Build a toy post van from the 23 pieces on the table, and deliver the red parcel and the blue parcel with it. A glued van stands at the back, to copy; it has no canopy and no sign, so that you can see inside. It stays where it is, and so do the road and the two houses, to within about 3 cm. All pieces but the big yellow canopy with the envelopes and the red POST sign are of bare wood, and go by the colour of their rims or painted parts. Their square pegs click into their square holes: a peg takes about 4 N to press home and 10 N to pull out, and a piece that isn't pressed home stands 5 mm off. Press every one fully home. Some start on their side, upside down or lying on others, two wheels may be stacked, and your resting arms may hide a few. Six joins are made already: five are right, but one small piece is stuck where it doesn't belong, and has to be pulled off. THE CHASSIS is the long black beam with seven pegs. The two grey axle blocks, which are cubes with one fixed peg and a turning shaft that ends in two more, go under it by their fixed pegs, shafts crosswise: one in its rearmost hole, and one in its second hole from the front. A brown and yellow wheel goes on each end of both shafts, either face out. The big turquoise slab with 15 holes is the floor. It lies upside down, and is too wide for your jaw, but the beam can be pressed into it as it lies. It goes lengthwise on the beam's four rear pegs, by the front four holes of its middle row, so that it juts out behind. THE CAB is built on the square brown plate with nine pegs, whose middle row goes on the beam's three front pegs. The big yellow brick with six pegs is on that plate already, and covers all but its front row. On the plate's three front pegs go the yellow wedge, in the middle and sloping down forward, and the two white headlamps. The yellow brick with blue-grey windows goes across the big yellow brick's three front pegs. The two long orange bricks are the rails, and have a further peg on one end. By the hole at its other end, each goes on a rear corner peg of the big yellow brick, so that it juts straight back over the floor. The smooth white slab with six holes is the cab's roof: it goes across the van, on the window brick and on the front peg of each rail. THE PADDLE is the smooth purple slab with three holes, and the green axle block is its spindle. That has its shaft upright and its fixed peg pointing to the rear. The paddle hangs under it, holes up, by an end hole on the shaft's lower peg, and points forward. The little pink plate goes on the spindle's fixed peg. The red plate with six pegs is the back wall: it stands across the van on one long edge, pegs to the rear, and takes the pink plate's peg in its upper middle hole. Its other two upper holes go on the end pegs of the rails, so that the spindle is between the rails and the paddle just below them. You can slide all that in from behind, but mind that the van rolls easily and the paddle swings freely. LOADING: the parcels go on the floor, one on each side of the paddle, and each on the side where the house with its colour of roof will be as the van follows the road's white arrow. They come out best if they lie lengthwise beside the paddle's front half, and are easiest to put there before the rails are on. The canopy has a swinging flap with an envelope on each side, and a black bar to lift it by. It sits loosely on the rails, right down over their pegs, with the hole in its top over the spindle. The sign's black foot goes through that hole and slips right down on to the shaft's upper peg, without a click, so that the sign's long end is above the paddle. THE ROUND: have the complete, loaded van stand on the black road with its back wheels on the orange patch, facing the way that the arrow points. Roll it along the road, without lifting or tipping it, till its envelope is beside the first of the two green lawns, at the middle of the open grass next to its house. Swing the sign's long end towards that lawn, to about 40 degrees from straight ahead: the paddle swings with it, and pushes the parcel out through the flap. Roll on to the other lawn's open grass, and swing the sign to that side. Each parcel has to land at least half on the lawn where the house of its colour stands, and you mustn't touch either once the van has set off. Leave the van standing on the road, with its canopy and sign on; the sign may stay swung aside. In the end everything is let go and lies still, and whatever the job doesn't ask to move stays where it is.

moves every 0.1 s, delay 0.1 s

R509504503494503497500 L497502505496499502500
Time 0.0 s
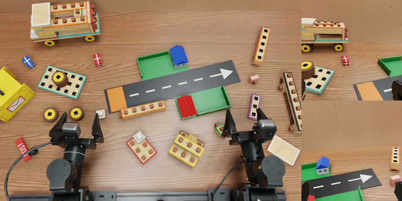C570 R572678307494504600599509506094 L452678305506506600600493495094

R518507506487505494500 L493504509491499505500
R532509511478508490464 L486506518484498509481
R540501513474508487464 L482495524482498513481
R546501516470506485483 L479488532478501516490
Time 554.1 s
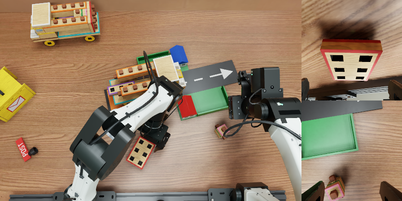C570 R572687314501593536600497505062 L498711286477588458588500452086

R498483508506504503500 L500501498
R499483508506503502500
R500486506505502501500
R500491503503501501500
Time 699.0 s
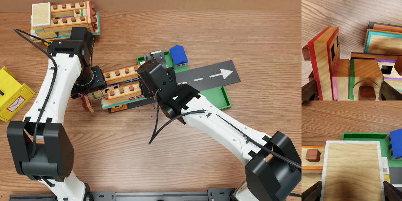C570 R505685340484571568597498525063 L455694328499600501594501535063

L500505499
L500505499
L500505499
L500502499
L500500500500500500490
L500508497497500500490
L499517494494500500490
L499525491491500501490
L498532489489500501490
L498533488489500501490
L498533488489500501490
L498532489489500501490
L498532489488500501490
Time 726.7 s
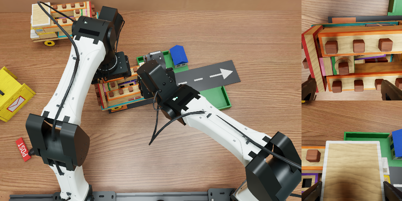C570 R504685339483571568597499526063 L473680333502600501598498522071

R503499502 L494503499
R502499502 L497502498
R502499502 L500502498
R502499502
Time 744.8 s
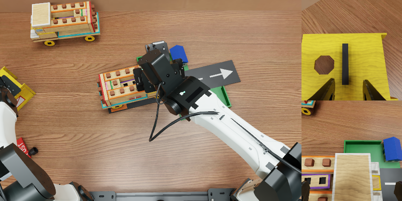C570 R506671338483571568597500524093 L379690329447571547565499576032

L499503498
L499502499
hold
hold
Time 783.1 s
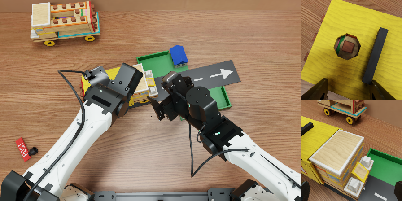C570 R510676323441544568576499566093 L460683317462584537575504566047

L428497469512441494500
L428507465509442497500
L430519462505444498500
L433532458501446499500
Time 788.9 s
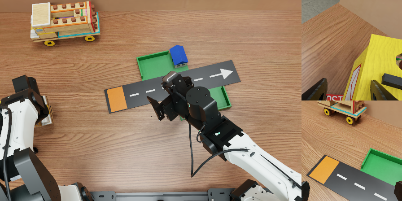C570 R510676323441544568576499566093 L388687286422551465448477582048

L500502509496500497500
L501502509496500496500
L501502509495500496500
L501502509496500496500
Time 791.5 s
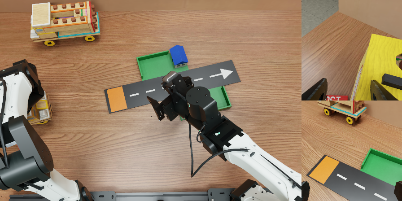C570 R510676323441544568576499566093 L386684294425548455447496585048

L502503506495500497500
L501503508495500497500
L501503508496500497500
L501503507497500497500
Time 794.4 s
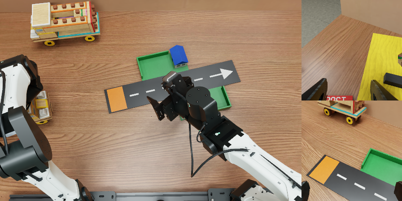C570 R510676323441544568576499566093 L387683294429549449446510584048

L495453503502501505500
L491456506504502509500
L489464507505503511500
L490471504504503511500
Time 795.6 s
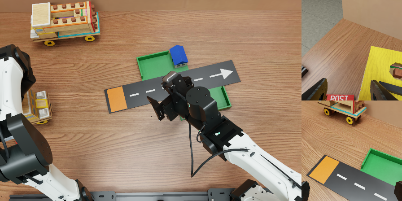C570 R510676323441544568576499566093 L386671295428549450446507584048

L498498500
hold
hold
L501502500
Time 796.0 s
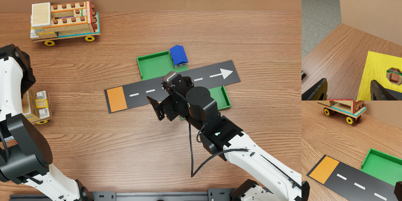C570 R510676323441544568576499566093 L385671295427547450447506584048

L501502500
L501502500
L501502500
L501502500
L501502500
L501502500
L500502500499501490500
L500503500498502480500
L499503502498507466491
L498505500498511456491
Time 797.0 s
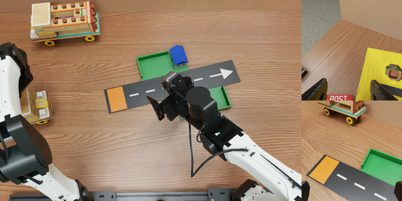C570 R510676323441544568576499566093 L385670296433556452449512585044

L500507501500520451500
L503509503504528450500
L504509506510537454500
L504505510517543459500
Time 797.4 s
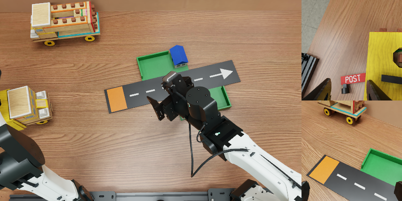C570 R510676323441544568576499566093 L382672295458583462473528592040

L505502511520549467500
L506503511522554473500
L508507510523558482500
L508508510524560490500
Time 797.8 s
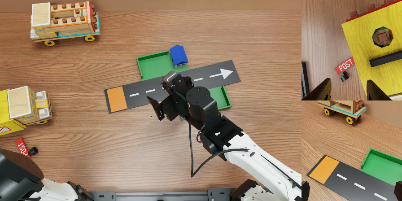C570 R510676323441544568576499566093 L379672296472596499519506598040

L509506511524561499500
L509504512525561507500
L509503512524560515500
L510502512524558521500
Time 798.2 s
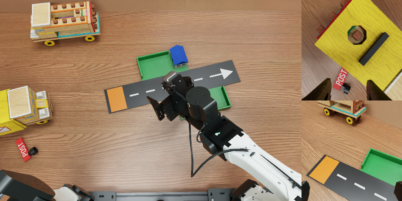C570 R510676323441544568576499566093 L378673297475590537566488574040

L510504514521552524500
L510505516519547524500
L510508517513534517500
L509510517509523510500
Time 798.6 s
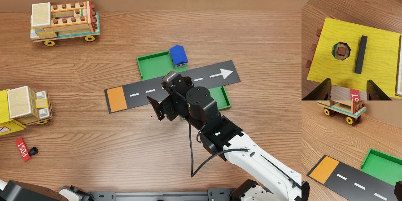C570 R510676323441544568576499566093 L377675300477575562593498538040

L509506513506514504500
L508505508504509501500
L506504505503506500500
L505505504503505499500
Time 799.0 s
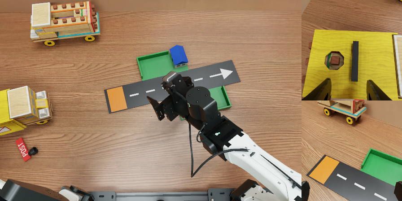C570 R510676323441544568576499566093 L378675302478572566595501530040

L505505504503504499500
L505505504503504499500
L504504503502503499500
L503502502
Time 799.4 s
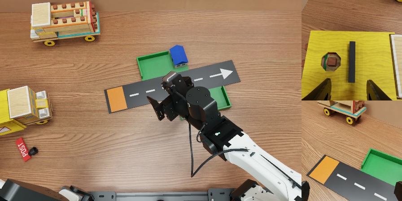C570 R510676323441544568576499566093 L379676303481571568596500528040

L501501501
hold
hold
hold
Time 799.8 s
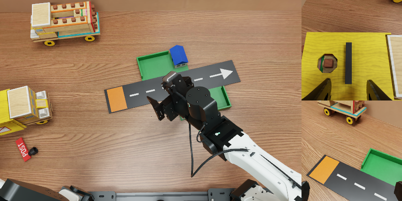C570 R510676323441544568576499566093 L379676303482570569596499526040

hold
L498506506
L496510511
L497512509
L499514509498498497500
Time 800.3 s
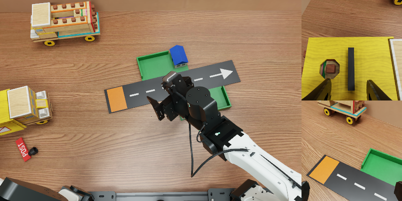C570 R510676323441544568576499566093 L378677306481569570597501525040

L499513508498497498500
L499513509498497498500
L499513507498497497500
L498512505498497497500
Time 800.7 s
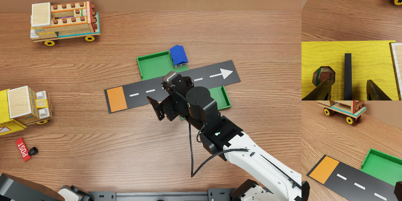C570 R510676323441544568576499566093 L378680309481569570597501525040

L498511504498498498500
L498511505498498498500
L498511505498498498500
L499509504498498498500
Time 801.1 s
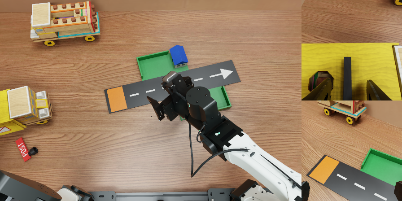C570 R510676323441544568576499566093 L378681310482569570597500525040

L499507501498497498500
L499506500498497499500
L499505500498498499500
L499505500498498499500
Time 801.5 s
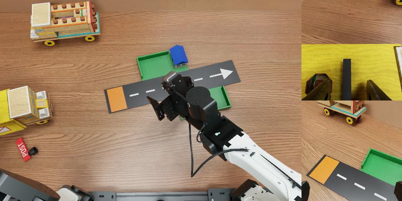C570 R510676323441544568576499566093 L378682311482569570597500525040

L499504500498498499500
L499503500498498499500
L499502500
hold
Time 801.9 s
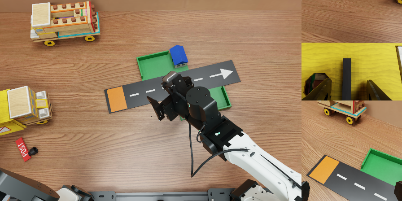C570 R510676323441544568576499566093 L377683311481570569596500527040

hold
L498499497
L497498495
L496497495
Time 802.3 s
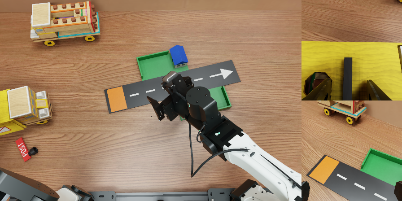C570 R510676323441544568576499566093 L378684311481571568596499527040

L497496497
L496496497
L496496497500500501460
L496496497500500501460
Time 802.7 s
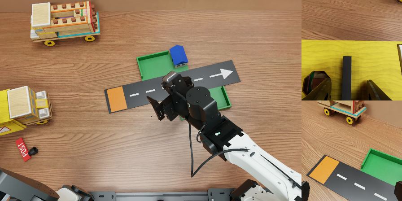C570 R510676323441544568576499566093 L377684310481571568596499528015

L498497499500501501484
L495497497500500501492
L495497497500499501492
L495497498500499501492
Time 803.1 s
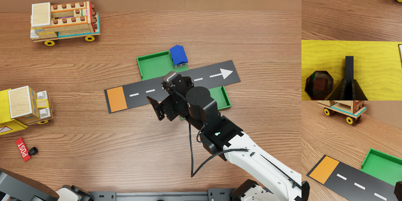C570 R510676323441544568576499566093 L378684310482571568596498527009

L496497498
L497497498
L499497499
L499498500
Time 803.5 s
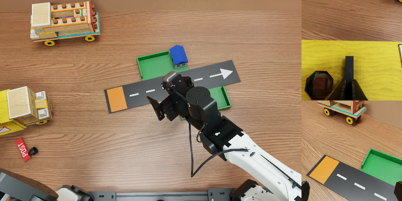C570 R510676323441544568576499566093 L377683310482571568596499527009

L499498500
L500498500
L500498500
L499498500
L500498500
L500498500
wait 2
L500498500
L501500500500502500492
L503502500500503500492
L507502501500505500492
L511503502500506500492
L519503504500507500492
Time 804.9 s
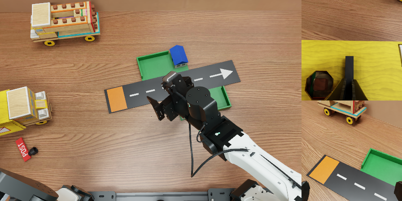C570 R510676323441544568576499566093 L377683310482571568597500526009

L526502505500508499492
L535503506500508499492
L543505509501509499492
L549505510501508498492
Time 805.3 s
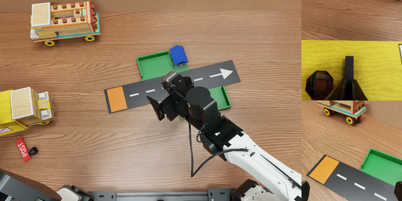C570 R510676323441544568576499566093 L383683311484571568598501522009

L549506510501507498492
L547506510501505497492
L547506509501503497492
L546506509501500497492
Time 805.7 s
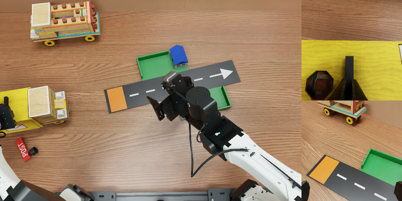C570 R510676323441544568576499566093 L395683313487571569598502517009

L546506509501497496492
L543507509501495496492
L537507508501495495492
L528508506501495495492
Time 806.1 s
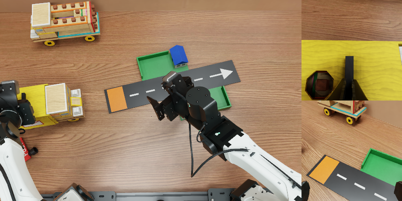C570 R510676323441544568576499566093 L408682316485571569598502518009

L522508505501496496491
L520507504501497497491
L519507504501498497491
L516507504501498497491
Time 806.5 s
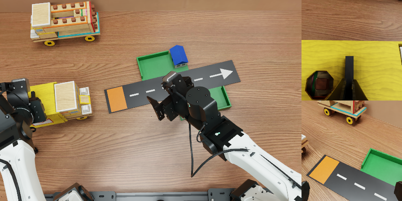C570 R510676323441544568576499566093 L414682317485572568598502520009

L515507504501498497491
L515507504501499497491
L514507503501499497491
L513507503501499497491
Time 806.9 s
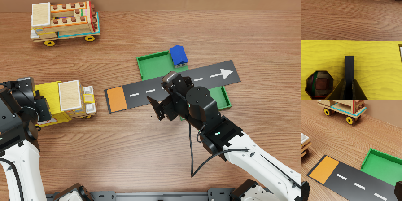C570 R510676323441544568576499566093 L417683318485572568598501521009

L511507503501499497491
L511507503501499497491
L509506502501499497491
L508506502
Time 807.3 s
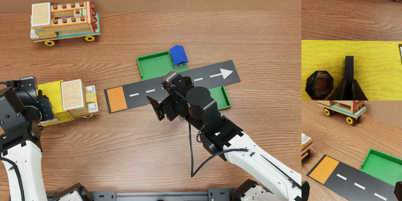C570 R510676323441544568576499566093 L418683318484572568598501521009

L507506501
L507506501
L507506501
L507506501
L506506502
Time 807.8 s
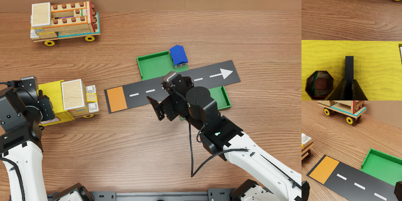C570 R510676323441544568576499566093 L419683319484571568598500522009

L504506501
L503505500
L502505499
L502505499
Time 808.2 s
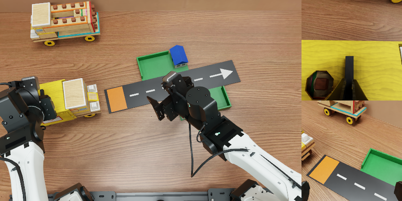C570 R510676323441544568576499566093 L420683319485571569597499522009

L501503500
L501503500
L501502500
L501503500
L500502500
L500502500
L500502500
L500502500
L500502500
L500502499
L502502500500499500491
L504502501500498500491
L509502502500496499491
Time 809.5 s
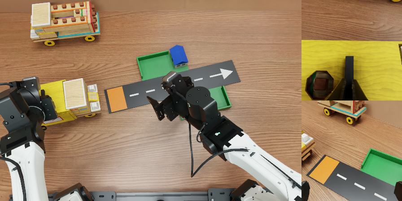C570 R510676323441544568576499566093 L420684319484571569597500523009

L513502503500495499491
L518502504500494499491
L521502504500494499491
L523502504500494499491
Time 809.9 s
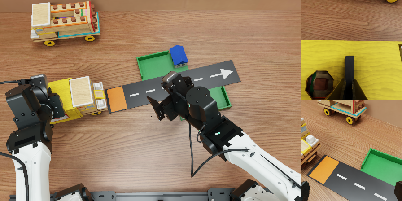C570 R510676323441544568576499566093 L427683321483571569597500524009

L523501504500494499491
L523501504500494499491
L523500504499494499491
L530500506499496498492
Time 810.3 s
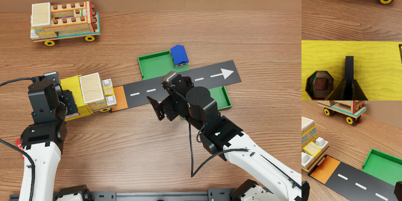C570 R510676323441544568576499566093 L434683323478570568595502530009

L538500508499499497492
L544499510500501496492
L540498510
L533501507498498499492
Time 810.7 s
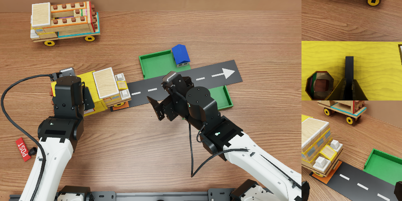C570 R510676323441544568576499566093 L448683326480569569596498529009

L531501506497497500492
L530500506497497500492
L529499506498497500491
L528499505
